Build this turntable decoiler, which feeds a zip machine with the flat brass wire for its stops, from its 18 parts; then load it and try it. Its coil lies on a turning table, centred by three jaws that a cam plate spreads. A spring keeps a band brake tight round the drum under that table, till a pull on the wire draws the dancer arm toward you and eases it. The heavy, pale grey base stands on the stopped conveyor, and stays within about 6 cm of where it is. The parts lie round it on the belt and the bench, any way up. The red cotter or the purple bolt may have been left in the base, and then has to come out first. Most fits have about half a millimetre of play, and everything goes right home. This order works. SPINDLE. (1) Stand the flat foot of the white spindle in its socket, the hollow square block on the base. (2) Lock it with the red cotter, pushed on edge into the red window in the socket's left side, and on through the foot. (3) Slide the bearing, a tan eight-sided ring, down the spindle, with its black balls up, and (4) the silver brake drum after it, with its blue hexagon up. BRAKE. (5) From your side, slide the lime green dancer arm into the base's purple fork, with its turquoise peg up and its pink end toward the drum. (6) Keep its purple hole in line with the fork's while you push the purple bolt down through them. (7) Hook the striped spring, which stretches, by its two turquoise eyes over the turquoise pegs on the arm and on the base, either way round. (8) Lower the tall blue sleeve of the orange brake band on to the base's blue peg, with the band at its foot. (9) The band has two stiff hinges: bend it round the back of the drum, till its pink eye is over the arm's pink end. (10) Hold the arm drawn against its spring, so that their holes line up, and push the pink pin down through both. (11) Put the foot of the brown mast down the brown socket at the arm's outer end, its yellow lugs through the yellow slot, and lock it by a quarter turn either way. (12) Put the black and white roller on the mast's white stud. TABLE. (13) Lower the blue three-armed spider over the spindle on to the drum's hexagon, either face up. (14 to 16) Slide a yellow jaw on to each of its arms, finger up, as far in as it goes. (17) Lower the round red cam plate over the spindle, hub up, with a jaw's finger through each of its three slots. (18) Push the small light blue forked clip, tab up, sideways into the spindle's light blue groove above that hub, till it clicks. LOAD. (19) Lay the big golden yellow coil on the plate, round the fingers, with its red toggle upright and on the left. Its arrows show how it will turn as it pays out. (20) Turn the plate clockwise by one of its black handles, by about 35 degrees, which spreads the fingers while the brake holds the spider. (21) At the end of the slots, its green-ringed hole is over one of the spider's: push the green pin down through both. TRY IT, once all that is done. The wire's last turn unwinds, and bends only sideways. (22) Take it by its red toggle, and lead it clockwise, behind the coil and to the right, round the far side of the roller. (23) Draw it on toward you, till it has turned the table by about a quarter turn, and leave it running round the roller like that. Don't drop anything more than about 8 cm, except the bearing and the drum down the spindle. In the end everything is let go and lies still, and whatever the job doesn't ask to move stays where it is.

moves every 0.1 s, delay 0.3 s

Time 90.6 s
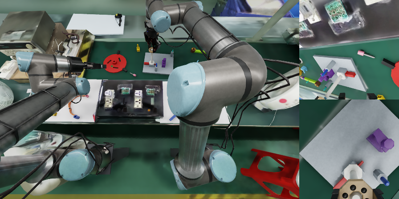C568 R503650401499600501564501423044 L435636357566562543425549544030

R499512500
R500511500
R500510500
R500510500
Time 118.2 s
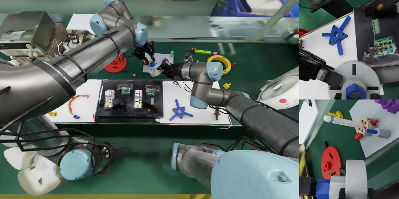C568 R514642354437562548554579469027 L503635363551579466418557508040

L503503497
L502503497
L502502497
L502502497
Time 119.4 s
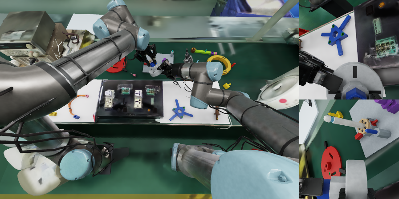C568 R514642354437562548554579469027 L505638362551579466418557508040

L501501498500500500460
L501500499500500500460
L500500499500500500460
hold
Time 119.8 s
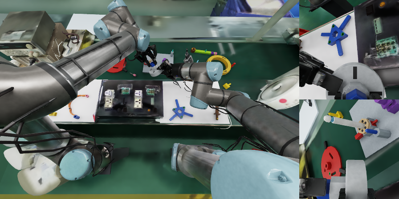C568 R514642354437562548554579469027 L506639361551579466418557508040

L500500499500500500468
L500500499500500500473
L500499499500500500473
L500499499500500500473
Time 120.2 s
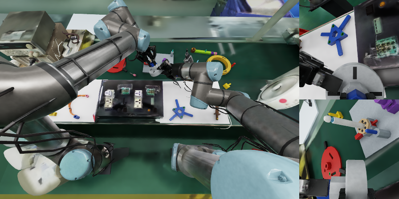C568 R514642354437562548554579469027 L506639361551579466418557508027

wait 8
R500500500500500500514
R500500500500500500513
R500500500500500500513
R500500500500500500513
R500500500500500500512
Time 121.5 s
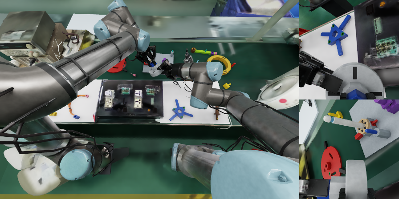C568 R514642354437562548554579469027 L506639361551579466418557508027

hold
hold
hold
hold
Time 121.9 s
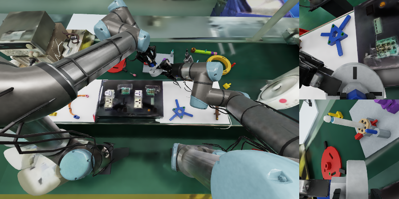C568 R514642354437562548554579469040 L506639361551579466418557508027

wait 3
R504496497
R508493494
R511489491
R514488489
R512489490
R512489490
R513489489
R514488489
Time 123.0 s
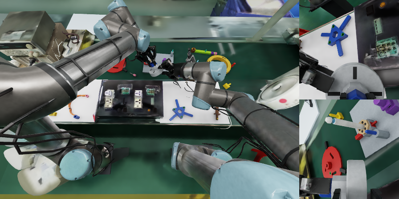C568 R516640353437562548554579469040 L506639361551579466418557508027

R512490490
R508493493
R505496495
R503498497
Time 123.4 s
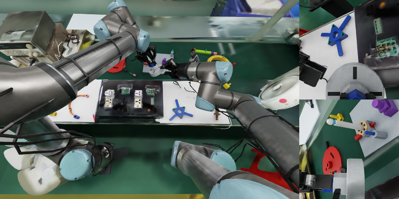C568 R519637351437562548554579469040 L506639361551579466418557508027

R501500498
hold
hold
hold
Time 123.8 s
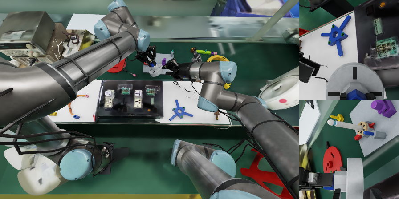C568 R521635349437561548554579469040 L506639361551579466418557508027

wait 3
R502500503
R507499511498502500500
R514499523495504499500
R523499538491508499500
R534501553487511498500
R543503567484514498500
R553506579481517497500
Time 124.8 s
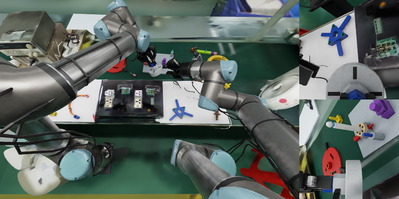C568 R522636351438562547553578467040 L506639361551579466418557508027

R562509589478520496500
R570514596476522495500
R577519601474525494500
R561517578480519495500
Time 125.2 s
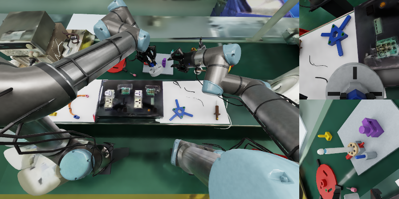C568 R531636366444569545550572452040 L506639361551579466418557508027

R565522579479521495500
R569527580479522494500
R578534586477525493500
R585541588475527491500
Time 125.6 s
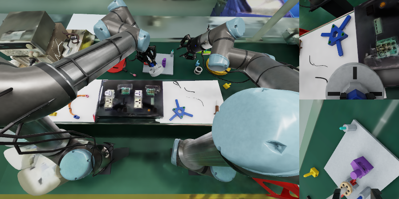C568 R548640388455580540542558430040 L506639361551579466418557508027

R567534568481522493500
R568538564481522492500
R569541560481523491500
R574547559480524490500
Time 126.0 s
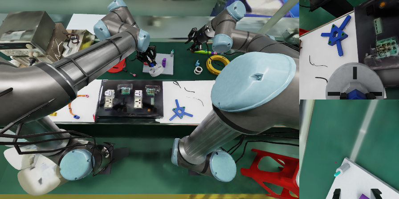C568 R565647408467589532530541414040 L506639361551579466418557508027

R577551557480525489500
R575553551480525489500
R571553543482523489500
R564550535484521489500
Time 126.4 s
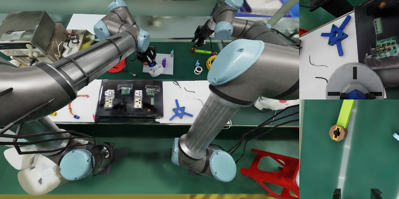C568 R582656424479595522514525404040 L506639361551579466418557508027

R556546527486519490500
R547540521488516491500
R538533515491513492500
R527524510493509494500
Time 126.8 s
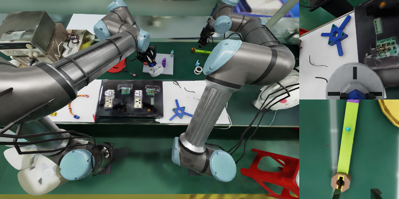C568 R599669435491599509497509400040 L506639361551579466418557508027

R518516506496506496500
R510509504498503498500
R505505502
R503503501
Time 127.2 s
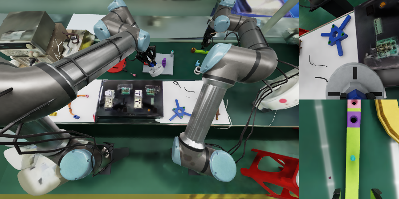C568 R608677439499600502486501401040 L506639361551579466418557508027

R502502501
R501502501
hold
hold
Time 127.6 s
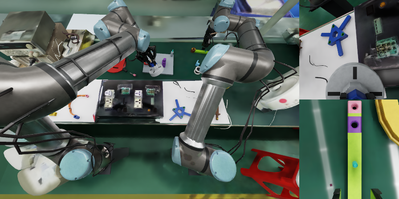C568 R610678440500600501484500401040 L506639361551579466418557508027

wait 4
L500500505502501501490
L501498517506504505490
L502494535512509510490
L503488552517514515490
L502481567522518520490
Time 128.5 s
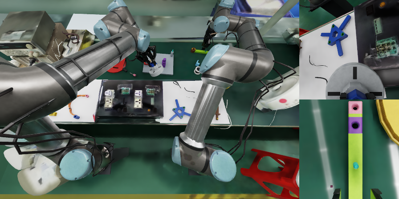C568 R610679440500600500484500401040 L506639361551579466418556509027

L500475575525521523490
L498470575525522524490
L497469567523520522490
L497473552518516517490
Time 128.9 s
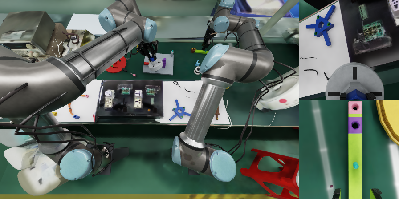C568 R610679440500600500484500401040 L506637372538588473414545523027

L498481535512511512490
L499488520507506507490
L500494510504503504490
L500497505
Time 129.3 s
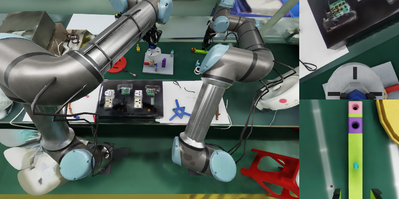C568 R610679440500600500484500401040 L505630389518597486413523544027

L501499502
hold
hold
hold
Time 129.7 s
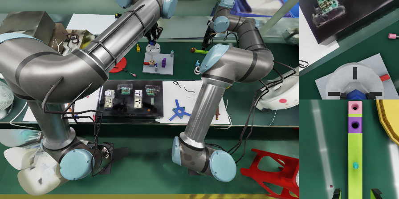C568 R610679440500600500484500401040 L505628392513599489414516548027

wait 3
L499504510503503503490
L498510529509509510490
L497512539512512513490
L497510535511511512490
L498507525507508509490
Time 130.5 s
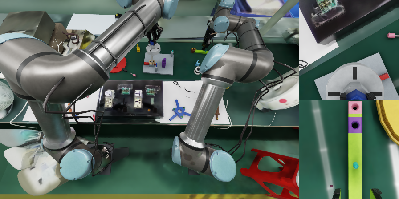C568 R610679440500600500484500401040 L505628393512599490414515549027

L499504514504504505490
L499502507502502503490
L500501503
hold
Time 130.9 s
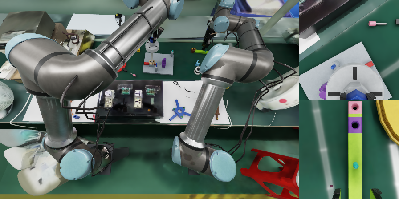C568 R610679440500600501484500401040 L505631401502600498418502557027

hold
hold
hold
hold
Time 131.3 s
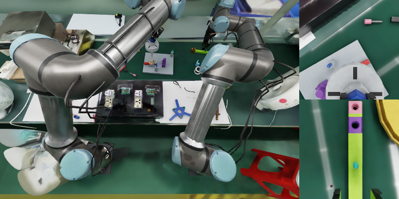C568 R610679440500600501484500401040 L505631402500600500419500558027

hold
L500501500
L500502500
L500503500
L499504500
L499504500
L499504500
L499504500
L499504500
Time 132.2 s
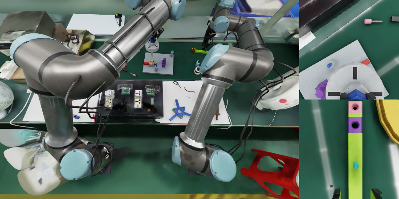C568 R610679440500600501484500401040 L505632402500600500419500558027

L499503500
hold
hold
hold
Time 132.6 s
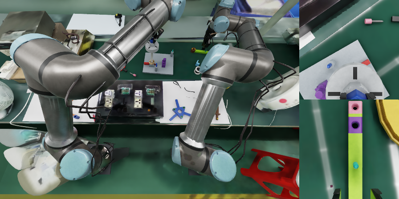C568 R610679440500600501484500401040 L505633402500600499419500558027

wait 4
L500502500
L500506500
L500510500
L500512500
L500513500
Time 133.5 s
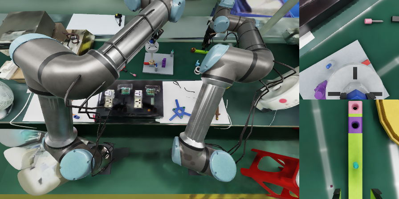C568 R610679440500600501484500401040 L504633402500600500419500558027

L501514500
L501516500
L501519500
L501522500
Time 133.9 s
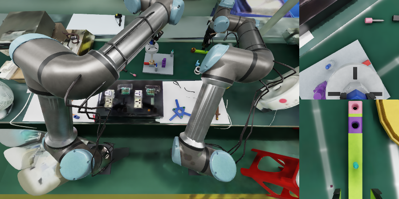C568 R610679440500600501484500401040 L504636402500600500419500558027

L500524500
L500525500
L500526500
L501521500
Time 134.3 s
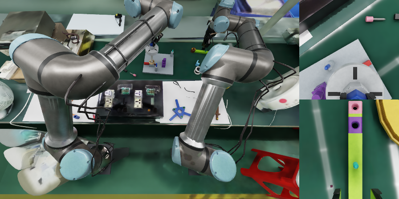C568 R610679440500600500484500401040 L504639402500600500419500558027

L501521500
L501520500
L500519499
L500519499
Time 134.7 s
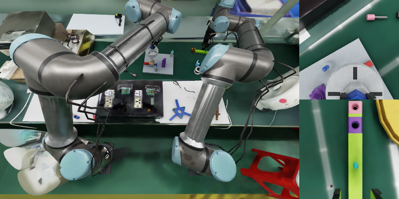C568 R610679440500600500484500401040 L504644402500600500419500558027

L500518499
L500517500
L501516500
L501515500
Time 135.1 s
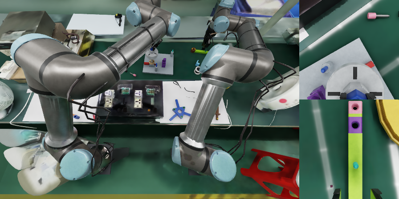C568 R610679440500600500484500401040 L504648402500600500419500558027

L501514500
L500513500
L500512500
L500512500
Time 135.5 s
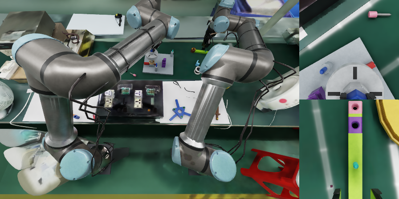C568 R610679440500600500484500401040 L504651402500600500419500558027

L500511500
L500510500
L500509500
L500509500
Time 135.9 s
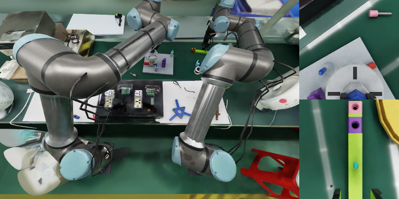C568 R610679440500600500484500401040 L504653402500600500419500558027

L500509500
L500509500
L500508500
L500508500
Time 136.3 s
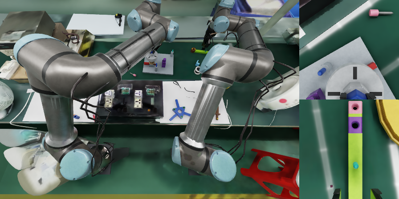C568 R610679440500600500484500401040 L504654402500600500419500558027

L500508500
L500508500
L500509500
L500508499
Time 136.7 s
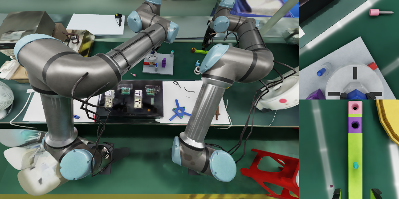C568 R610679440500600500484500401040 L504655402500600500419500558027

L500509499
L500508500
L501507500
L501506500
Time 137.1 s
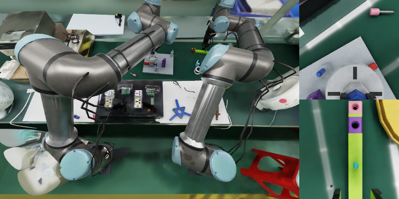C568 R610679440500600500484500401040 L504656402500600500419500558027

L501505500
L500504500
L500503500
L500502500
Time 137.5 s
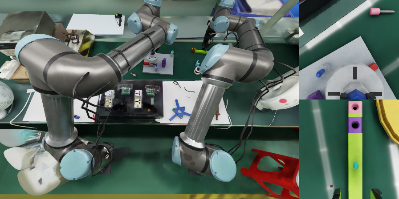C568 R610679440500600501484500401040 L504657402500600500419500558027

hold
hold
hold
hold
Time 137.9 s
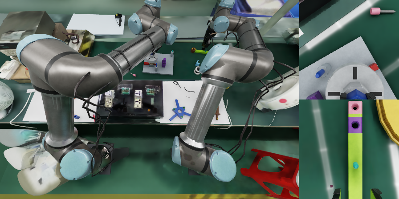C568 R610679440500600501484500401040 L504658402500600500419500558027

hold
L500499500500500500514
L500499500500500499506
L500499500500500499506
L500499500500500499506
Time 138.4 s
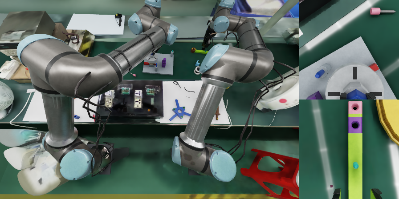C568 R610679440500600501484500401040 L504658402500600499419500558027

L500499500500500500506
hold
hold
hold
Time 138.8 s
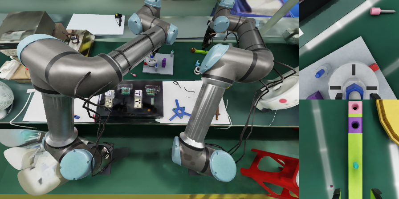C568 R610679440500600501484500401040 L504658402500600499419500558035

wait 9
L500495500
L500489500
L500483500
L500479500
L500476500
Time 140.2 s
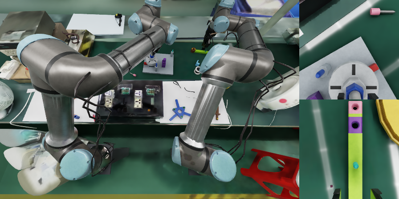C568 R610679440500600501484500401040 L504658402500600499419500558033

L500480500
L500480500
L500480500
L500478500
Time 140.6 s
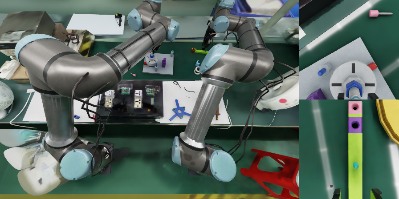C568 R610679440500600501484500401040 L504653402500600499419500558033

L500477499
L500482499
L500487499
L500492500
